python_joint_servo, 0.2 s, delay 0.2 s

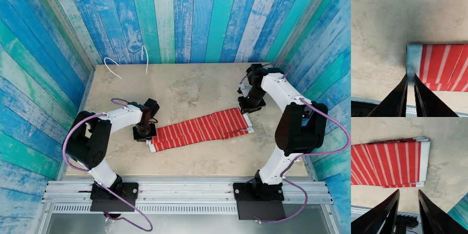R joints 3 105 84 -69 0 -9, 339 -288 114, -1 0 -100, 20 -98 0, 31. L joints -27 99 55 -50 -1 -39, 237 185 23, -5 3 -100, 22 -98 -4, 11. Camera -108 22 852, 49 2 -87, 1 -100 -2
right.servo_j([0.046, 1.830, 1.474, -1.211, -0.005, -0.159])
right.gripper.move(0.031)
left.servo_j([-0.473, 1.722, 0.966, -0.873, -0.012, -0.688])
left.gripper.move(0.011)

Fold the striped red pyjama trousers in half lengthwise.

right.servo_j([0.046, 1.832, 1.478, -1.211, -0.005, -0.160])
right.gripper.move(0.030)
left.servo_j([-0.466, 1.677, 0.949, -0.853, -0.006, -0.662])
left.gripper.move(0.000)
